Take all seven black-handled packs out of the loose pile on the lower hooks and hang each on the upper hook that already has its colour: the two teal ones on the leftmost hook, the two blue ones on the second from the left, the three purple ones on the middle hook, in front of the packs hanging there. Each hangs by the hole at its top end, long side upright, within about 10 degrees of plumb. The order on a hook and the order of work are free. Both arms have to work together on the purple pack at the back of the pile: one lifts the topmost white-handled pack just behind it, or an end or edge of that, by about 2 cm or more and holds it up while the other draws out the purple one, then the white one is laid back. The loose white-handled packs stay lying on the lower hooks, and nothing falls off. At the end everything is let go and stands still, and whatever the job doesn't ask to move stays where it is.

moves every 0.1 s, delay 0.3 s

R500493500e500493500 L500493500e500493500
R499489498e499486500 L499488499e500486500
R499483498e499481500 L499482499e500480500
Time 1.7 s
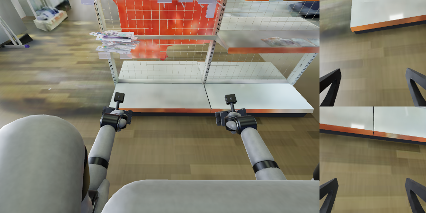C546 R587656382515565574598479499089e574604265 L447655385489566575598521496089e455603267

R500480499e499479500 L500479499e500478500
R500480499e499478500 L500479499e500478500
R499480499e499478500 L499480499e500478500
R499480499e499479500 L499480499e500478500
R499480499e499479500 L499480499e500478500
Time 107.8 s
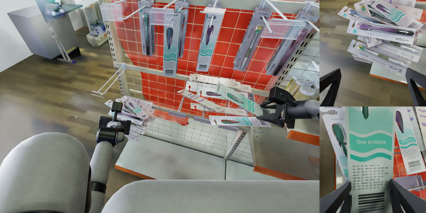C546 R592611347450568553540464584045e621522255 L449656372489566575598521496089e458609253

R492497493
R493498493502500501500
R494497493
R494498493502500500500
R494497494503500500500
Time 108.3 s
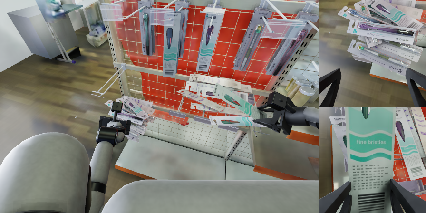C546 R587610343449563558542459581045e621519254 L449656372489566575598521496089e458609253

R495498495
R497499497
R499499498
R499500498
R498500497
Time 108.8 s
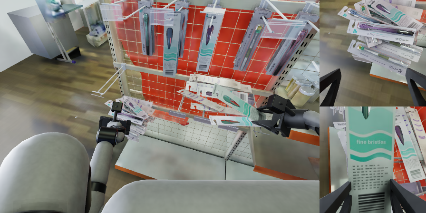C546 R585609342449561561543457579045e620518253 L449656372489566575598521496089e458609253

R498499498
R499499498
hold
hold
hold
hold
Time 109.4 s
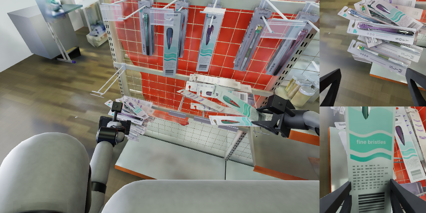C546 R585609341449561561542457580045e620518253 L449656372489566575598521496089e457609253

B500504505
B499508511
B498513516
B497516518
B496518519
B496518518
B495518518
B495518518
B495518518
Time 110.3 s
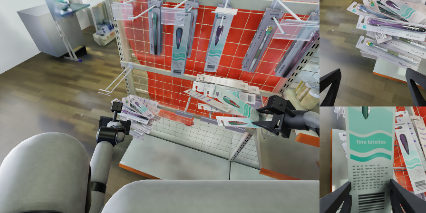C546 R580608346448561559541457580045e617516259 L443655375488566574598521498089e454608257

B496518518
B496519518
B496519518
B495519518
B495518518
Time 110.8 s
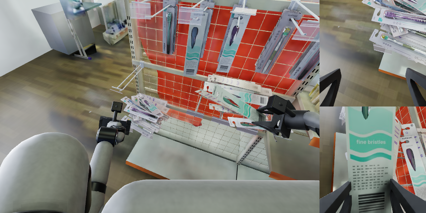C546 R582608339449561560542457580045e617517251 L445656369489566575598521496089e454609251

B495518519
B496518519
B496518518
B496518518
B496518518
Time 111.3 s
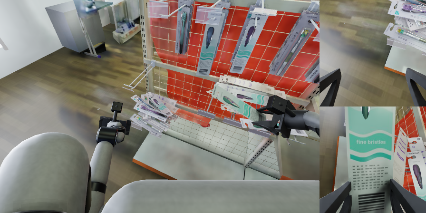C547 R584609340448561560542457580045e620518253 L447657370488566574598521497089e458610251

B495518518
B495518518
B495518518
B496518518
B496518519
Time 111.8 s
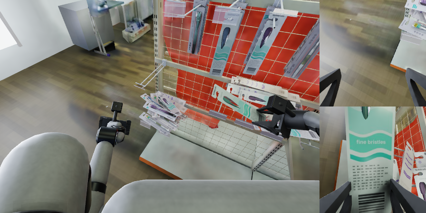C546 R581607342448561560542457580045e616516255 L444655372489566574598521497089e454608254

B496519519
B496519518
B496519518
B496518518
B496518518
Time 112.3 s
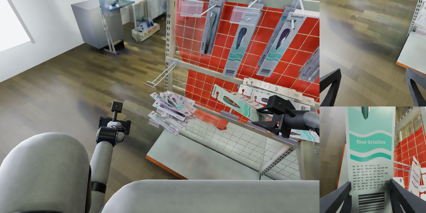C546 R582608335449561561543457580045e616516247 L445655366489566575598521496089e454608248

B496518518
B495518518
B495518518
B495518519
B496518518
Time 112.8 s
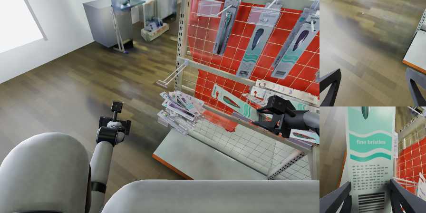C546 R581606342448561560541457580045e617515254 L444654371488566574598521497089e455607253

B496519519
B496519518
B496519518
B496518518
B496518518
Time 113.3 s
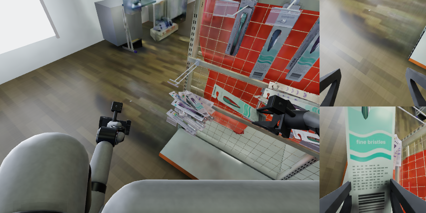C546 R581608339449561560542457580045e616516251 L444655369489566574598521496089e454608251

B496518518
B496518518
B496518518
B496518519
B496518519
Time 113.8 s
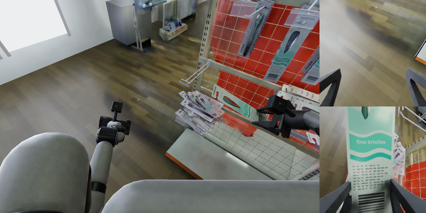C546 R584607342448561560542457580045e620515254 L448654372489566574598521497089e457607253

B497514513
B498509507
B499505503
hold
hold
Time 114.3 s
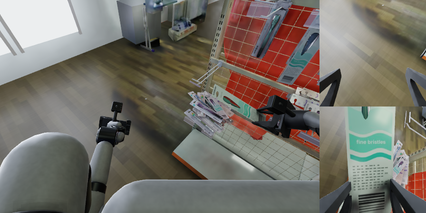C546 R583609339449561561543457579045e618518251 L446657371490566575598521495089e455610252

hold
R500501514504494504500
R501503529508488507500
R502506535510487507500
R496507531510487508500
R492502531512487507500
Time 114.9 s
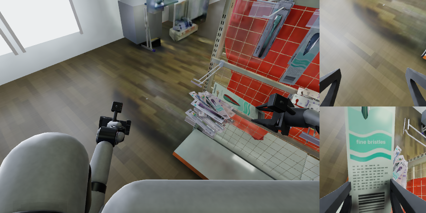C546 R584608343444557561539454580045e618523252 L447657371490566575598521495089e455610252

R491498532513488506500
R487494531514489506500
R486491531515491506500
R482487529517493505500
R481481531518494504500
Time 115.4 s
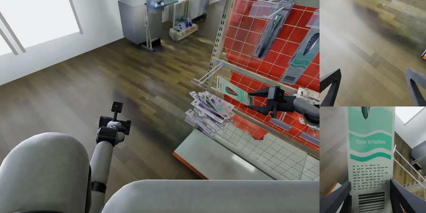C546 R583608359427539556526441576045e620548257 L447657371490566575598521495089e455610252

R487486520511496503500
R486485520511498503500
R484482524516498502500
R480476532519500504500
R475473532519501505500
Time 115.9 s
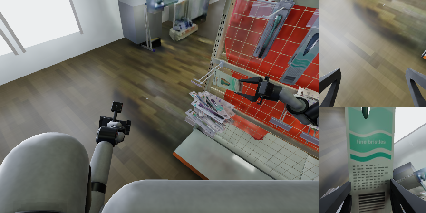C546 R576602373418519554522423560045e609571269 L447657371490566575598521495089e455610252

R478475531517505507500
R481477531516508508500
R487488519509505505500
R490492517506507507500
R495491522508511509500
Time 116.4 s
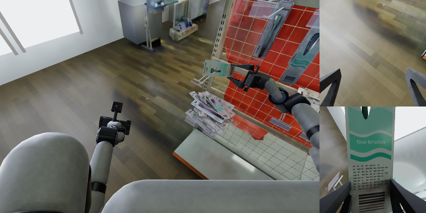C546 R568591388420497560527409531045e595579282 L447657371490566575598521495089e455610252

R498495523506515512500
R497502520503515513500
R502505516501515513500
R507507514499515513500
R508506511499515513500
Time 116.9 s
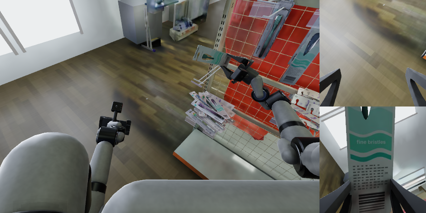C546 R565585399434477571543410511045e583584288 L447657371490566575598521495089e455610252

R509509509499515514500
R511511507498515514500
R511511505498514514500
R512510503498514515500
R512510502497514515500
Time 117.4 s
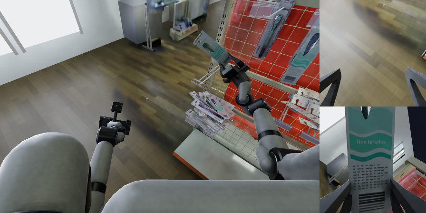C546 R569588405461464585564423496045e572593285 L447657371490566575598521495089e455610252

R512510499497513516500
R513510497498513516500
R514510495498513517500e467506496
R513510494498512517500e464504497
R510509493498511517500
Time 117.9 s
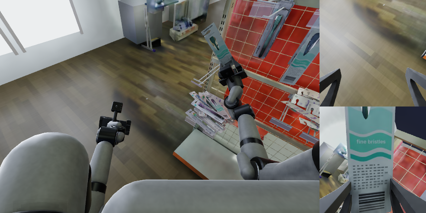C546 R574591406488461591576438483045e562598282 L447657371490566575598521495089e455610252

R508509492498511517500
R509506489499511518500
R511506486500511519500
R510506483500510519500e465496494
R509505482500510519500e466495493
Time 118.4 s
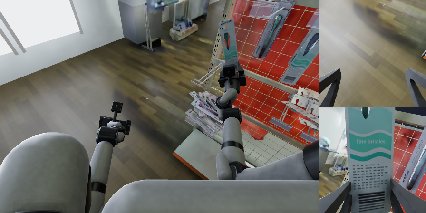C546 R580594404518463591585460467045e547601280 L447657371490566575598521495089e455610252

R507504481501509519500
R506503480502508519500
R504492487501505513500
R502479495500502505500e498503492
R502480500e508506494
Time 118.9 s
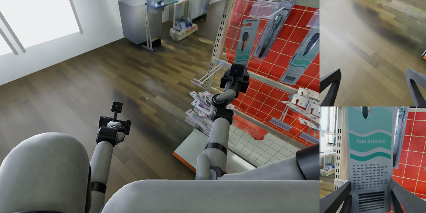C546 R586594394546472584586490450045e532600277 L447657371490566575598521495089e455610252

R502486501
R503498500
hold
R501502500
R501502500
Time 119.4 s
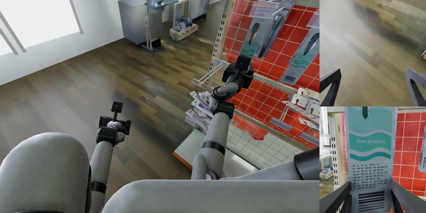C546 R586586392551474582585498447045e529600275 L447657371490566575598521495089e455610252

R500502500
hold
hold
hold
hold
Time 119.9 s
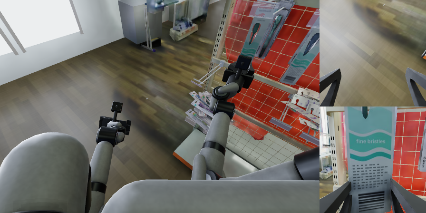C546 R586586392551474582585498447045e529600275 L447657371490566575598521495089e455610252

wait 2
R502500501500501501500
R504501503500502501500
R504501505
R503500507
R504499507
R505499505
R504499503
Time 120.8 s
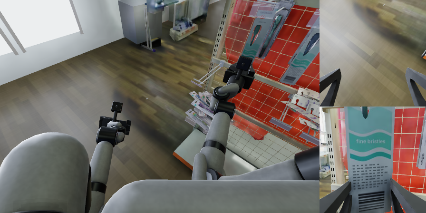C546 R588588393553476582584498445045e529600276 L447657371490566575598521495089e455610252

R503499504
R504499504
R503499503
R500498502
R498498502
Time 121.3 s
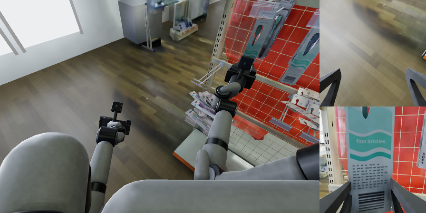C546 R591589395553476581583499445045e531599278 L447657371490566575598521495089e455610252

R498498502
R499498501
R499498501
R499498501
R499498501
hold
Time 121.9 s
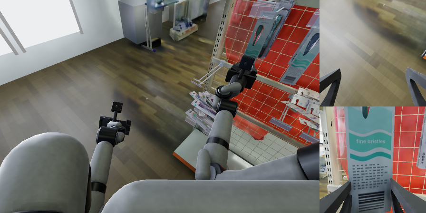C546 R592589395553476581583499445045e532599279 L447657371490566575598521495089e455610252

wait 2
R505500502500502500500
R510502504500504500500
R516501510500504500500
R518500514500503500500
R516499512
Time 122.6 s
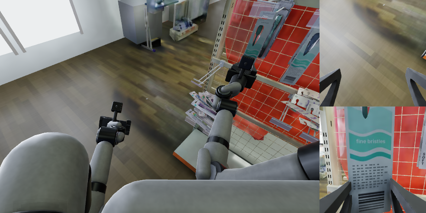C546 R593590396554476581583498444045e533598280 L447657371490566575598521495089e455610252

R512498510500502500500
R510498508e505487514
R509499507e502487513
R506498506
R503499507500501500500
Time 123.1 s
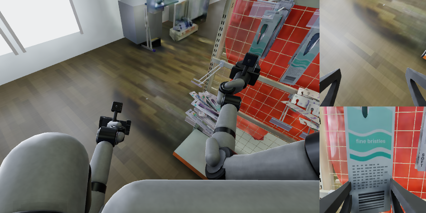C546 R600590401557475578580499440045e539594287 L447657371490566575598521495089e455610252

R505499505
R507499504
R508500503e502488509
R505500502e497488509
hold
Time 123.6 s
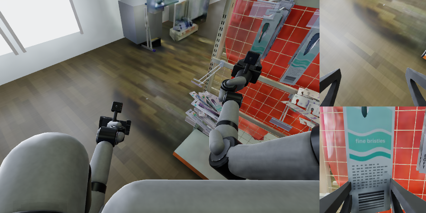C546 R603590405558475578580498440045e541590291 L447657371490566575598521495089e455610252

R496499502
R498500501
hold
hold
hold
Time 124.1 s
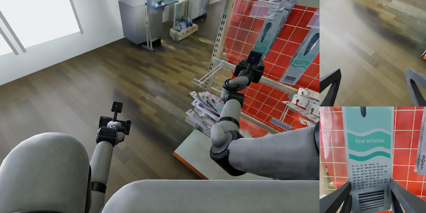C546 R605590405558475577579498439045e542588294 L447657371490566575598521495089e455610252

R499499500500501501518
R499500500500501501518
R499500500500500500511
R501498500
R501498500
R501498500
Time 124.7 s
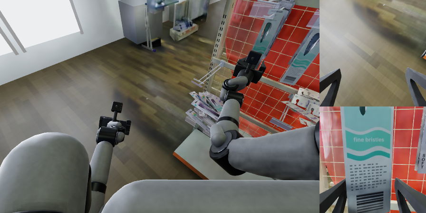C546 R605590405559476577579499439061e541587294 L447657371490566575598521495089e455610252

R491500488
R481503477
R482509480
R493512484501497495500
R504503483505494486500
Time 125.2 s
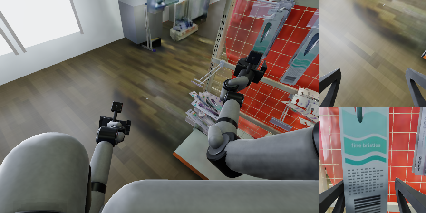C546 R605589404559474576579499438061e540588293 L447657371490566575598521495089e455610252

R511499476506492482500e527525478
R512504474505492483500e528524477
R512504469504491482500
R512501468504490482500
R515500466503490484500
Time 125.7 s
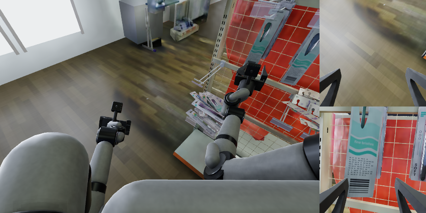C546 R601590393547459578583489445061e539597283 L447657371490566575598521495089e455610252

R517502464501491485500
R512500474500494489500
R511500475499494489500
R512499470499492488500
R514497470500492488500
